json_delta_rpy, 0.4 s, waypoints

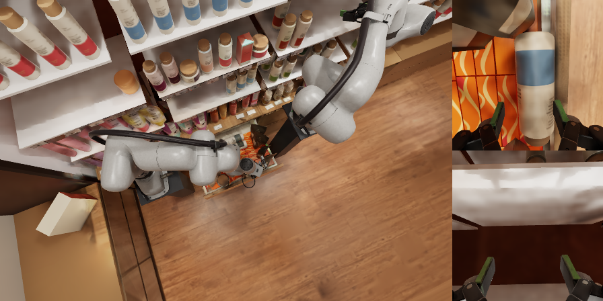R 246 -680 393, 85 0 -53, -1 100 -1, 91. L -174 -90 -293, 0 -19 -98, -100 0 0, 71. Camera -318 148 1120, 23 -9 -97, -38 -92 -1

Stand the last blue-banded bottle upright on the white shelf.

{"left": {"position": {"x": 18.2, "y": -4.2, "z": -6.5}, "rotation": {"roll": -0.5, "pitch": 0.3, "yaw": -9.4}}}
